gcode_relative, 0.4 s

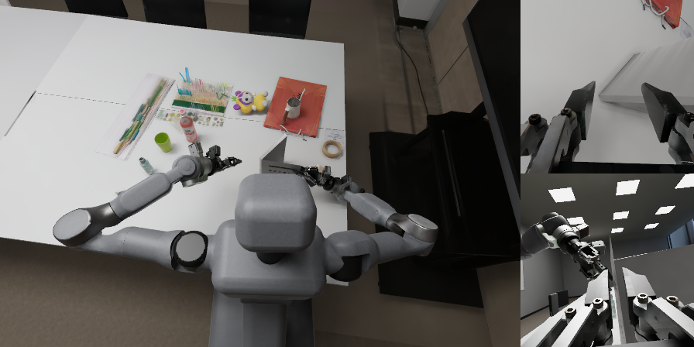R 398 -107 209, 15 89 43, 99 -15 -2, 15. L 420 137 197, 51 -48 -72, 6 -81 58, 44. Camera -155 27 1206, 46 1 -89, 3 -100 1

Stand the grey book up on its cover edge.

T1 G91 G1 X0.1 Y-4.0 Z-0.2 A0.0 B0.2 C0.1 S32.3
T2 G91 G1 X0.0 Y0.0 Z0.0 A0.0 B0.0 C0.0 S43.6
